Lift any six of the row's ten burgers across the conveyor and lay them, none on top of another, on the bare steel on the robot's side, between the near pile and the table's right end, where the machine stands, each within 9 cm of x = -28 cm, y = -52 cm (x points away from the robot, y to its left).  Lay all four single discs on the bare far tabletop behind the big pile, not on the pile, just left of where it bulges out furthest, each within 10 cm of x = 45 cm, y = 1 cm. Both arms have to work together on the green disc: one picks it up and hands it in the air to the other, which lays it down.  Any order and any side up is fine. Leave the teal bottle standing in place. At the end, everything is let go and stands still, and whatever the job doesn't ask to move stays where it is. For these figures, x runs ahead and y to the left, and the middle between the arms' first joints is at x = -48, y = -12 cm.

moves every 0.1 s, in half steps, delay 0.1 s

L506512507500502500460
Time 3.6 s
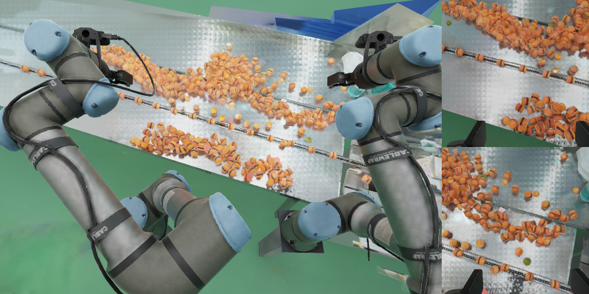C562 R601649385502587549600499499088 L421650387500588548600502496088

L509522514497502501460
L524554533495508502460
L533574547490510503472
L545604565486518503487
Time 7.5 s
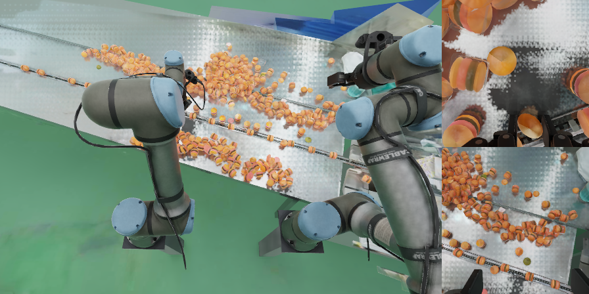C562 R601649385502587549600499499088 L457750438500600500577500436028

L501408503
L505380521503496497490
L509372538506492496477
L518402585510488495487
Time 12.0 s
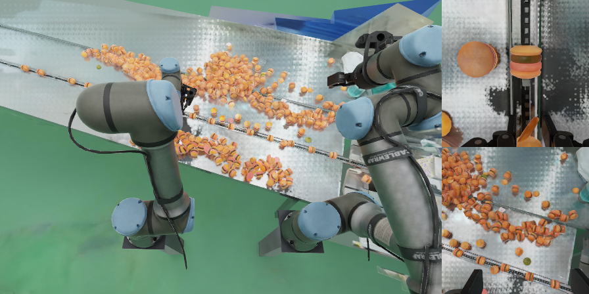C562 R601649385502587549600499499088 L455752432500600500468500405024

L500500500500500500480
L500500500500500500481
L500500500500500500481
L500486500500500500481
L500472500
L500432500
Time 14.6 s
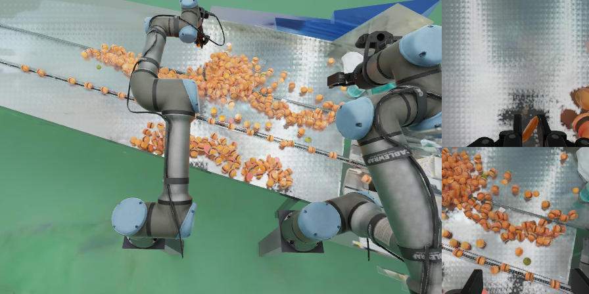C562 R601649385502587549600499499088 L477735530510595529594500467019

L504562501
L503540499
L503530497
L503514499500500500525
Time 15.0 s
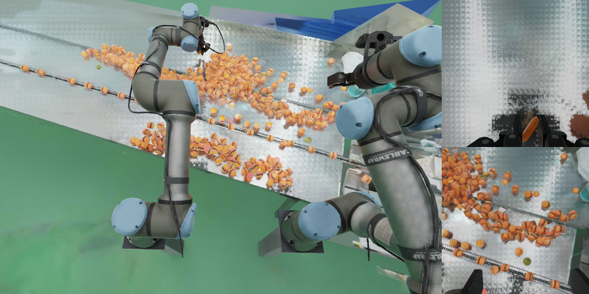C562 R601649385502587549600499499088 L477745530510595529595500468019

L503508499500500500525
L503502499500500500525
L503502499500500500518
L502500501500500500506
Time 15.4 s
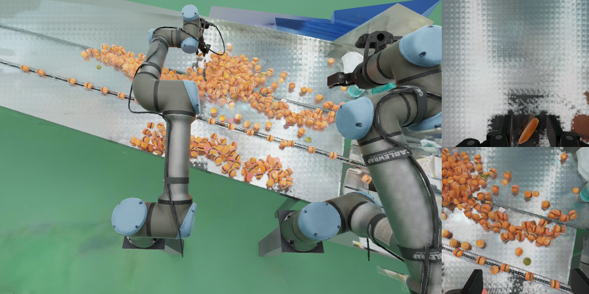C562 R601649385502587549600499499088 L477747530510595529595500468041

hold
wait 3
L502486501
L502474501
L500438500
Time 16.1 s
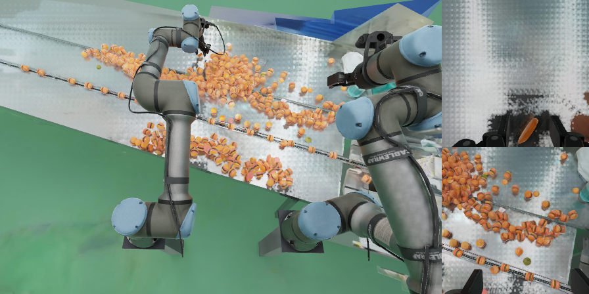C562 R601649385502587549600499499088 L477746530510595528595500468044

L500410500
L495386470498484499507
L489388440494470498507
L481422394488454497507
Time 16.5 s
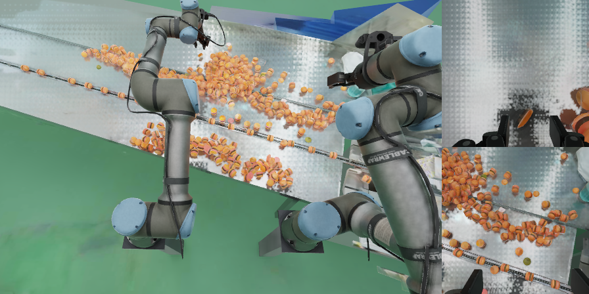C562 R601649385502587549600499499088 L477731527508596528596499473047

L477458373486450497500
L473490356483442495500
L473492356483438495500
L470496357483434495500
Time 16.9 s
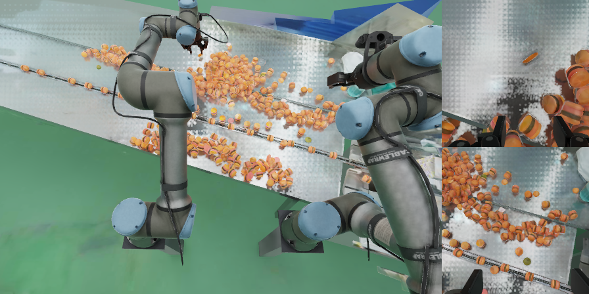C562 R601649385502587549600499499088 L473724504503598520600496506051

L470496357482434497500
L470494357482438497500
L471496355482440497500
L472504358484448496500
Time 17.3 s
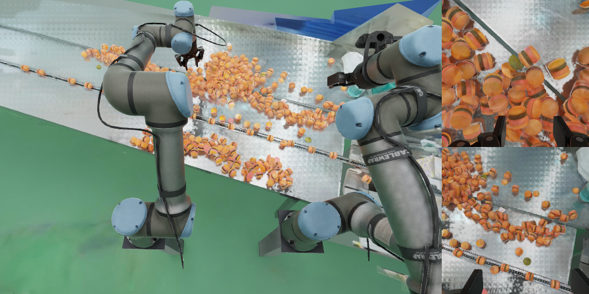C562 R601649385502587549600499499088 L468724478499600508589497546051

L473514361486452497500
L480542402493468497500
L487566441496480499500
L494566483498492499500
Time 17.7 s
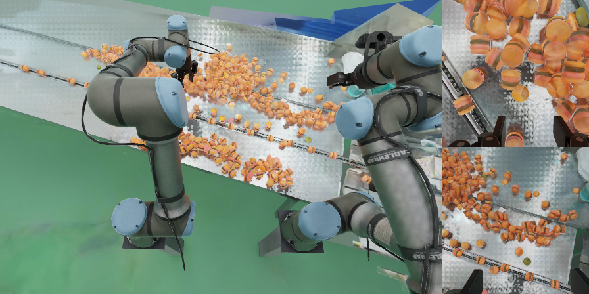C562 R601649385502587549600499499088 L464729456500600501573500568051

L497550492
L498522499
L499510497
hold
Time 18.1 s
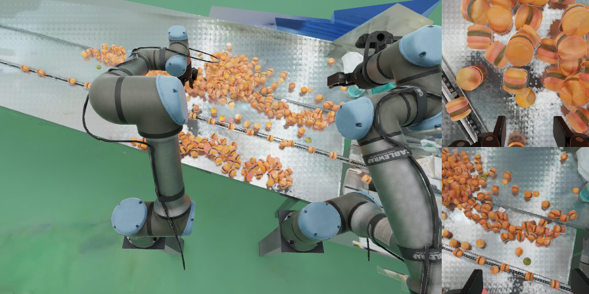C562 R601649385502587549600499499088 L463737455500600500572500570051

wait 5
L498510499502504501500
L499522497502508501500
L501548498500510500500
L501566498498508499500
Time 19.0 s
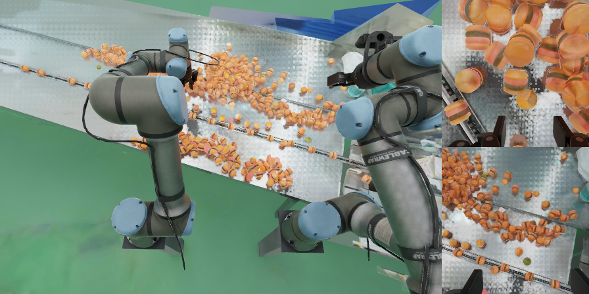C562 R601649385502587549600499499088 L463739454500600501574500568051

L503566499
L501554498
L500538500
L501530498
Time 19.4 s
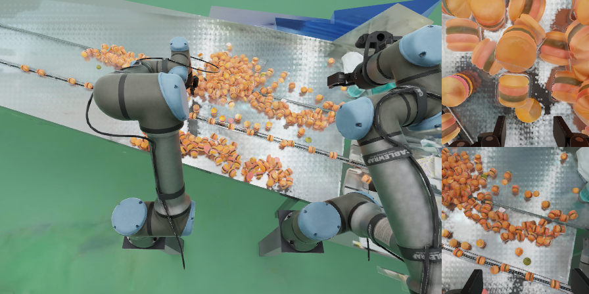C562 R601649385502587549600499499088 L463749454500600500575500566051

L500516500
L501510498
L500506500500500500460
L500504500500500500460
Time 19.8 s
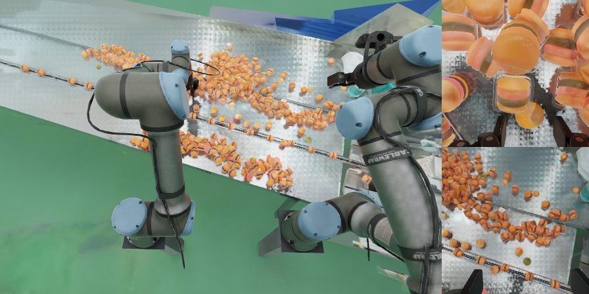C562 R601649385502587549600499499088 L463752454500600500575500566051

L500504500500500500460
L501504498500500500465
L501504498500500500470
L501504498500500500470
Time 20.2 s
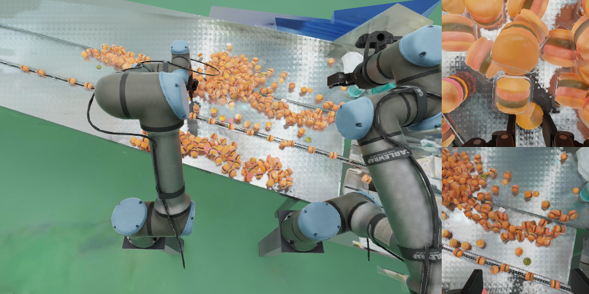C562 R601649385502587549600499499088 L463752454500600500575500566030

L501504498498500499470
hold
hold
hold
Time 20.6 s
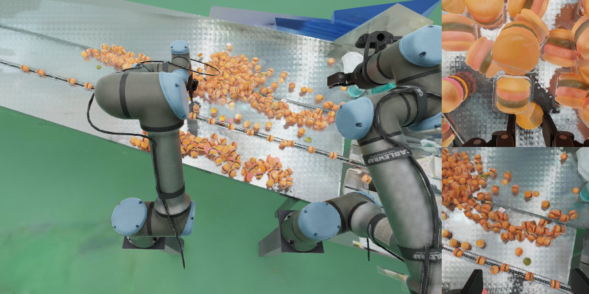C562 R601649385502587549600499499088 L463752454500600500575500566030

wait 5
L503490499
L503476497
L506438496
L509408495502502501490
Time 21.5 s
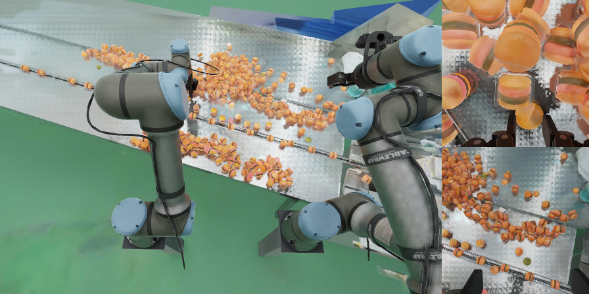C562 R601649385502587549600499499088 L463750453500600499575500566030

L513378511506514500490
L511368526510526502490
L508396578512538503490
L502432615514542503490
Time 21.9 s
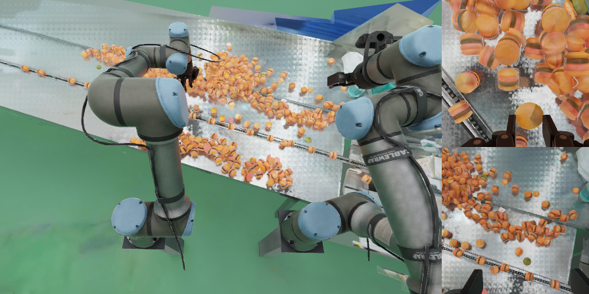C562 R601649385502587549600499499088 L465729456500600503582499558030

L501476646516548504490
L499490646516552504490
L497502649516554504490
L495500650516554502490
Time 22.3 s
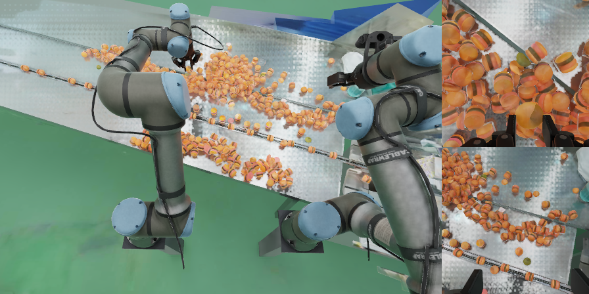C562 R601649385502587549600499499088 L465723481500599513595496530030

L495502649516554502490
L495500649518554503490
L497504649516550504490
L495506649514546503490
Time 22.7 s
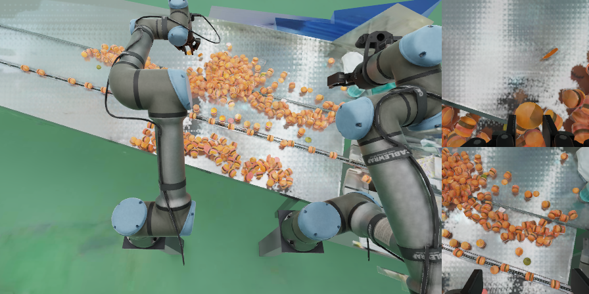C562 R601649385502587549600499499088 L464723509504597523600497496030

L497542628512540503490
L497574606512536503490
L499598558508522501490
L498590527504512501490
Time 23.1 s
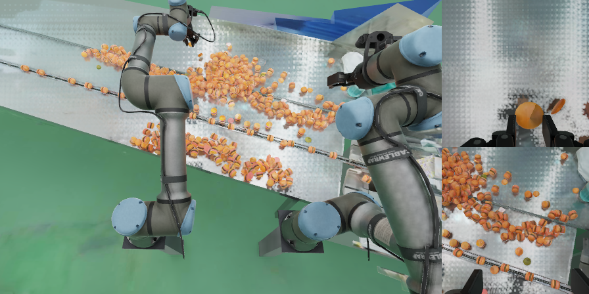C562 R601649385502587549600499499088 L464732531509595529596500472030

L500576500
L499558502
L500542500
L500532500
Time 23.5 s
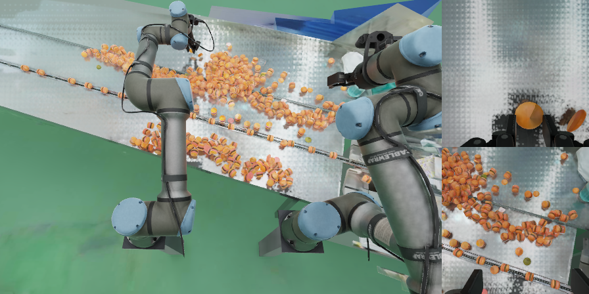C562 R601649385502587549600499499088 L464744532509595529595500469030

L500518500500500500514
L500510500500500500514
L500504500500500500514
L500502500500500500510
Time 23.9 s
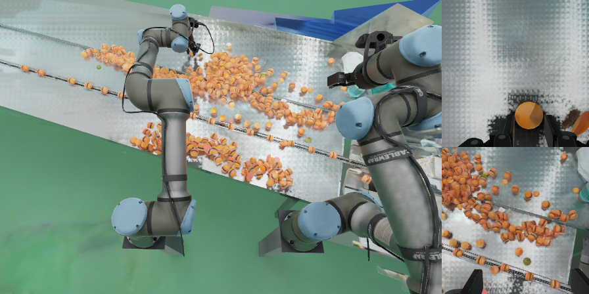C562 R601649385502587549600499499088 L464747533509595529595500469039

hold
hold
R501512503498500499460 L500488500
R500524506498500499460 L500472500
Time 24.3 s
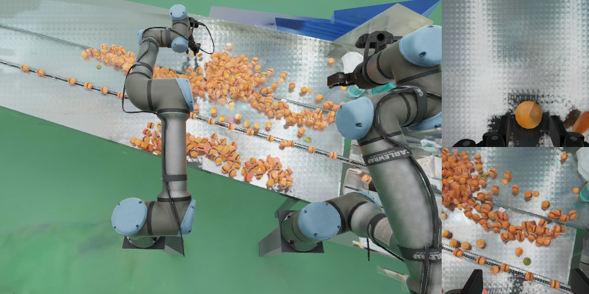C562 R601649385502587549600499499087 L464747532509595529595500469044

R501558513494502500460 L499428497
R501584520491502501474 L499390497
R501618526484504502490 L495372459
R502632529480504503500 L489378423
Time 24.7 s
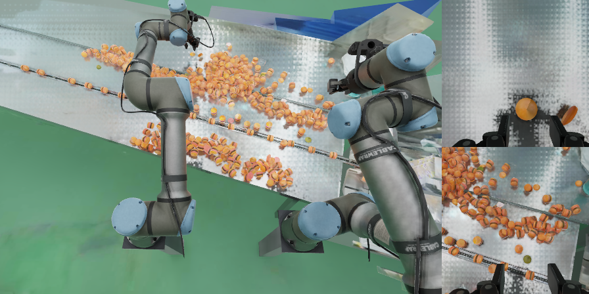C562 R601660388502589545600499498046 L463735531509595529595500469044

R501642530475506503500 L483400379
R503642531473506502500 L481420368
R501642530471506502500 L480438355
R503642531471506504500 L480438355
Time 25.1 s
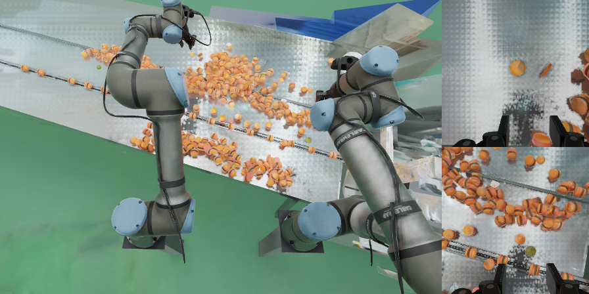C562 R602685393502595531600500495044 L460719510509595529595500469044

R501640530471506504500 L481442368
R501642530471506502500 L483448379
R502642529474506501500 L488462416
R504642529476506501500 L493474441
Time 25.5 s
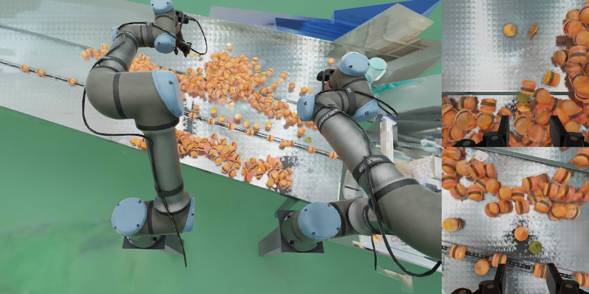C562 R602711399501599513600500491044 L457710487509595529595500469044

R502624527481506503500 L496486477
R501606524486504503500 L499492491
R500570517493502502500 L499496502
R501550509 L502496501
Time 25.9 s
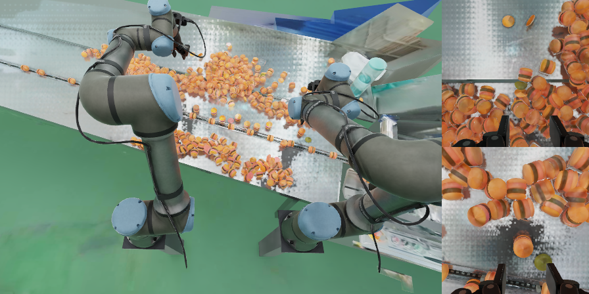C562 R602732404500600502599500488044 L456708482509595529595500469044

R501522503 L502496501
R501510503 L500496500
L500496500
L502496501
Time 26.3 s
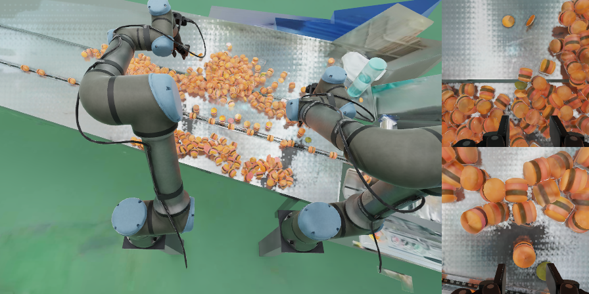C562 R602737404500600501599500488044 L456708482509595529595500469044

L502496501
L500496500
L500496500
L502496501
L502496501
L500496500
L500496500
L502496501
L502496501
R501510498 L500496500
R499520497498500499500 L500496500
R500542496 L500496500
R499554497 L502496501
R499554497 L502496501
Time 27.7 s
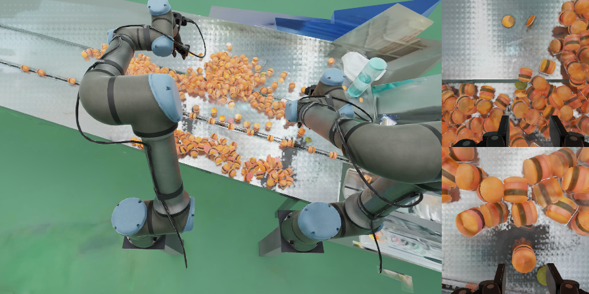C562 R602741404500600500599500488044 L456708482509595529595500469044

R499544497
R499532497
R499526497
R498514499500500500460
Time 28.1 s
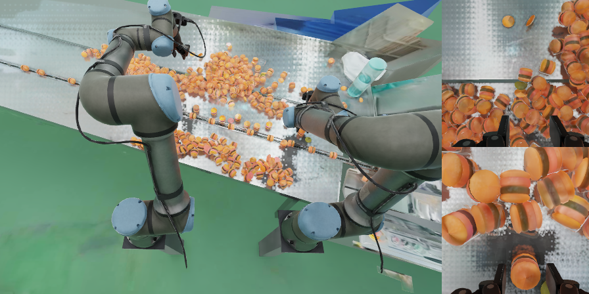C562 R602749404500600500599500488044 L456708482509595529595500469044

R498508499500500500460
R498502499500500500460
R499502497500500500469
R499502497500500500469
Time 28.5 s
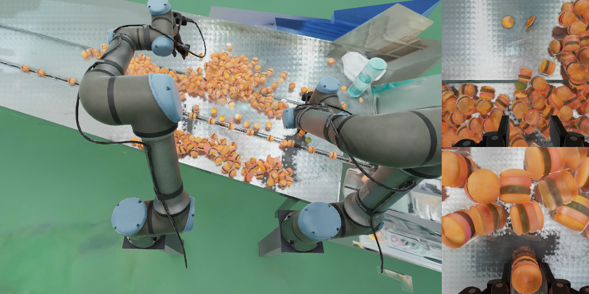C562 R602750404500600500599500488032 L457707482509595529595500469044

R499502497500500500469
hold
R499488497
R499474497
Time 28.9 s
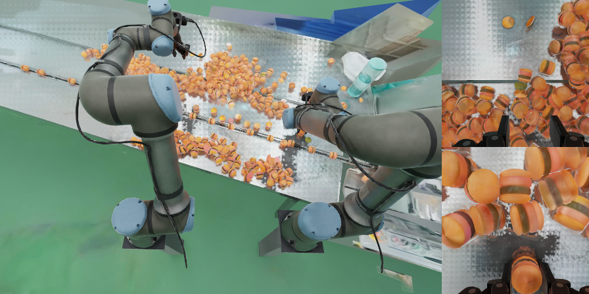C562 R602750404500600500599500488032 L457707482509595529595500469044

R500436494
R501408492
R509408445500506500490
R518430400500508500490
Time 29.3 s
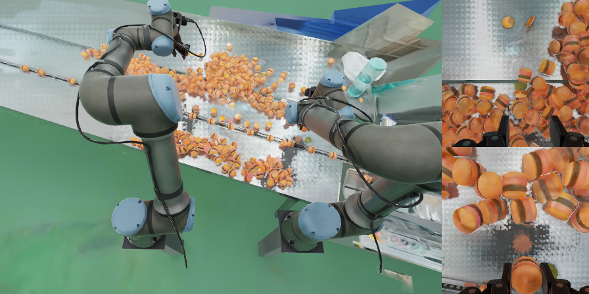C562 R602739402500600500599500488032 L457707482509595529595500469044

R525466359500512500490
R527486354500512500490
R527500349500514500490
R529500350500514500490
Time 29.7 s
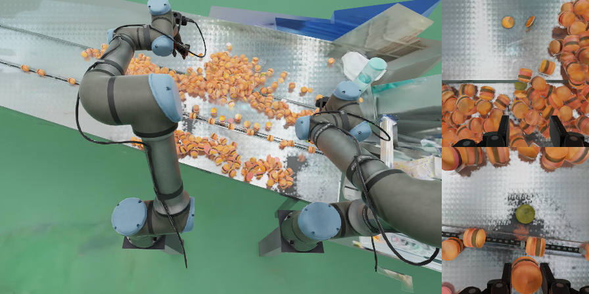C562 R607732379500600500598500481032 L457707482509595529595500469044

R527500349500514500490
R526500351500514500490
R525512353500512500490
R526524358500510500490
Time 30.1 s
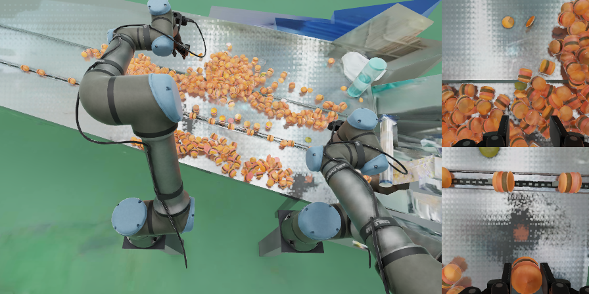C562 R612732352500600500596500473032 L457707482509595529595500469044

R518556400499508502490
R510576442
R503576482
R501560492
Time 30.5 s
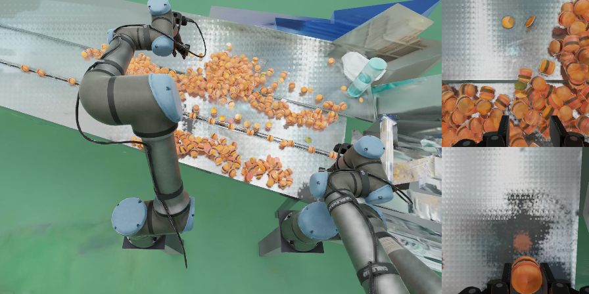C562 R615742335500600500595500469032 L457707482509595529595500469044

R500540500
R499530497
R499516497500500500514
R499508497500500500513
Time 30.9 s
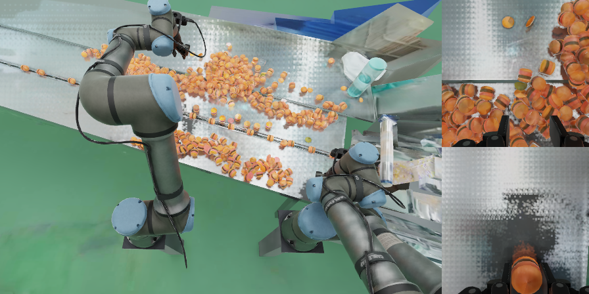C562 R615749335500600500595500469032 L457707482509595529595500469044

R500504500500500500513
R500502500500500500509
hold
hold
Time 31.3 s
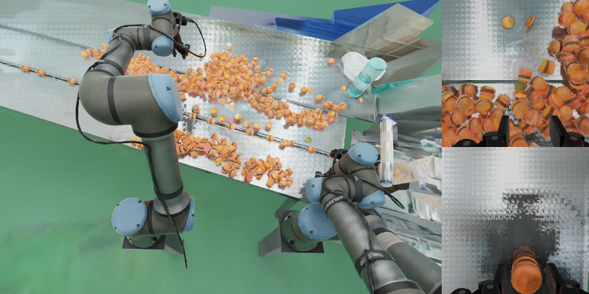C562 R615750335500600500595500469045 L457707482509595529595500469044

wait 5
R500486500
R500472500
R495432507
R492404514
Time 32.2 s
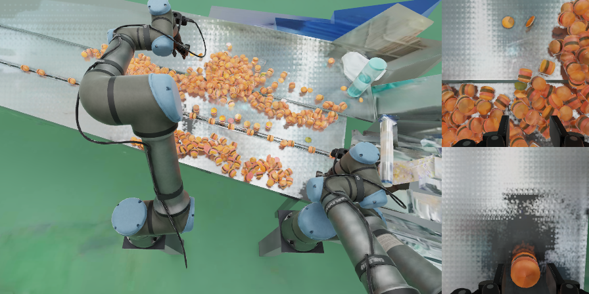C562 R615746334500600499595500469045 L457707482509595529595500469044

R465410557500496500500
R439438594500494500500
R417474624500490500500
R415486630502492501500
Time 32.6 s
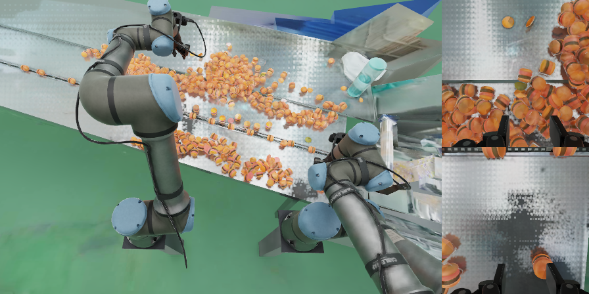C562 R606732349500600500596500472045 L457707482509595529595500469044

R415500630500490500500
R414500632500490500500
R415500630500488500500
R414500632500490500500
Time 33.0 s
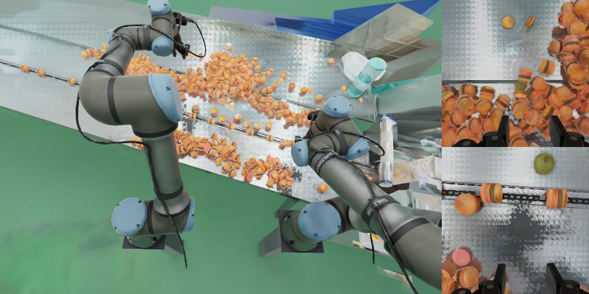C562 R592732369500600500597500477045 L457707482509595529595500469044

R415500630500490500500
R414500632500490500500
R415500630500490500500
R414502632500490500500
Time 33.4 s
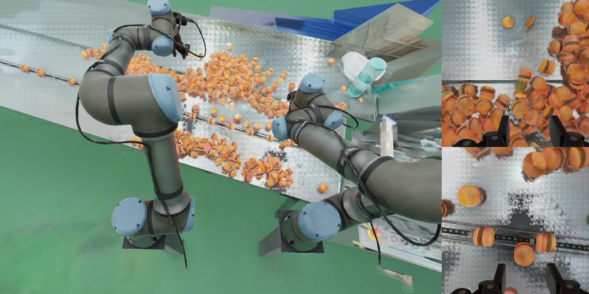C562 R577732393500600499599500484045 L457707482509595529595500469044

R429520610500492500500
R443538589
R471548547
R485542522
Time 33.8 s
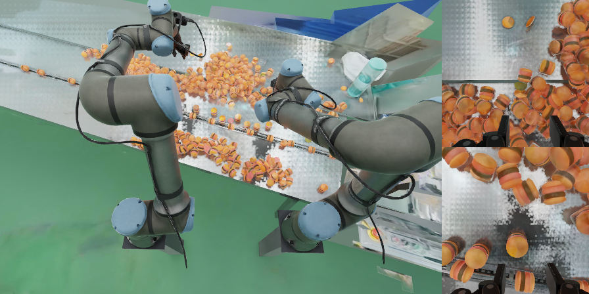C562 R565736411500600499599500488045 L457707482509595529595500469044

R499526502
R500512500
hold
hold
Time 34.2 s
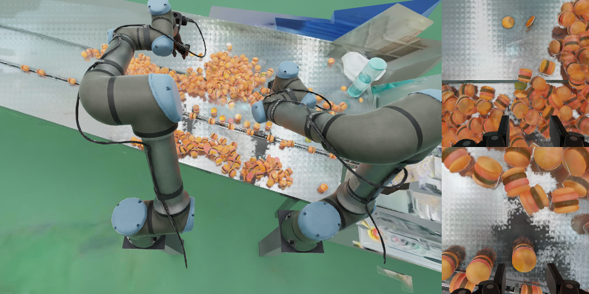C562 R564741413500600499599500488045 L457707482509595529595500469044

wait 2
R499512502
R499526502
R499540502
R500546500
R500538500
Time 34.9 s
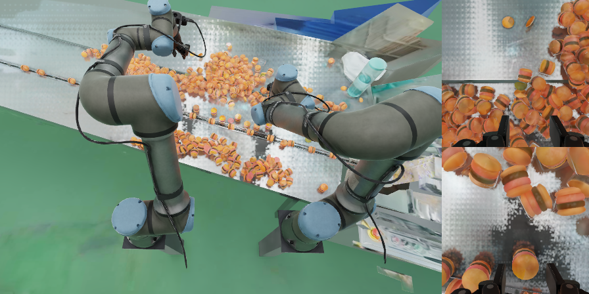C562 R564745413500600499599500488045 L457707482509595529595500469044

R500530500
R500516500500500500460
R501510498500500500460
R500502500500500500460
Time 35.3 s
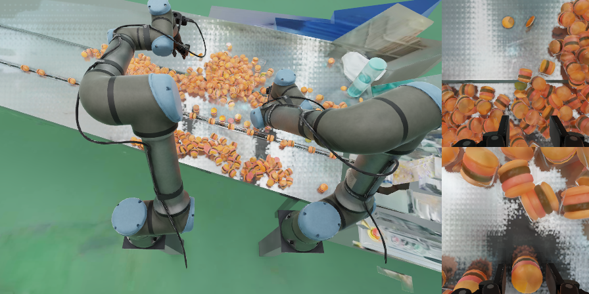C562 R564750413500600500599500488038 L457707482509595529595500469044

R500502500500500500469
R500502500500500500469
R500502500500500500469
R500488500
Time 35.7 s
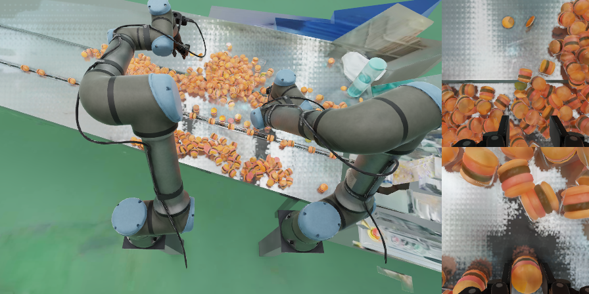C562 R564750413500600500599500488032 L457707482509595529595500469044

R500474500
R501436496
R502410494
R525408454500504500490
R544428414500506500490
